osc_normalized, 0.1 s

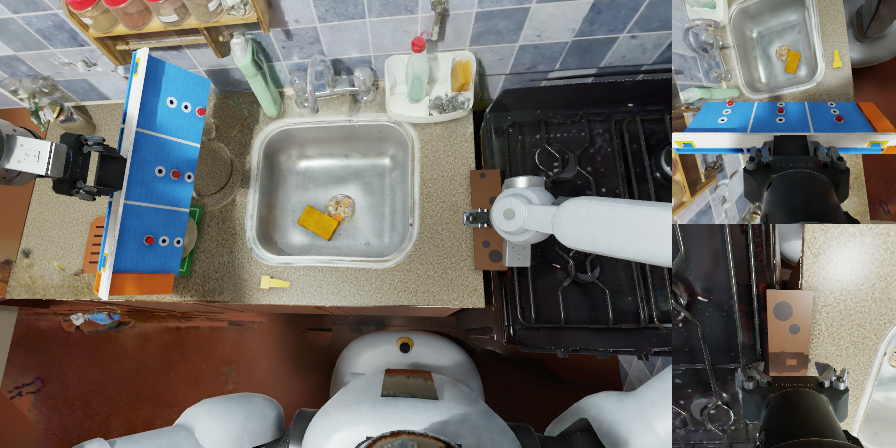R 418 -188 420, 25 1 -97, 0 100 1, 84. L 405 490 774, 26 2 -97, -95 18 -25, 56. Camera 148 7 1363, 26 16 -95, 3 -99 -16

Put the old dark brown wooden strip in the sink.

[0.002, 0.001, 0.004, 0.000, 0.000, 0.000, 0.15, 0.000, 0.000, 0.000, 0.000, 0.000, 0.000, 0.71]
